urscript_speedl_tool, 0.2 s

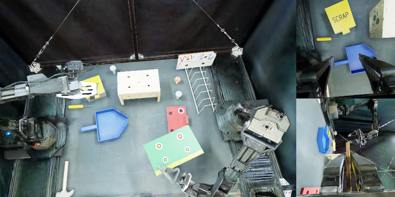R 34 804 83, -92 1 40, -1 -100 0, 7. L -285 774 374, -3 95 32, 100 1 7, 58. Camera 983, -1 91 42, 100 2 0

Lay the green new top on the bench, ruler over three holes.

speedl(in_tool([-0.087, 0.035, 0.107, 0.01, -0.14, 0.01]), a=5) # right
rq_move(255) # right
speedl(in_tool([0.000, 0.000, 0.000, 0.00, 0.00, 0.00]), a=5) # left
rq_move(0) # left
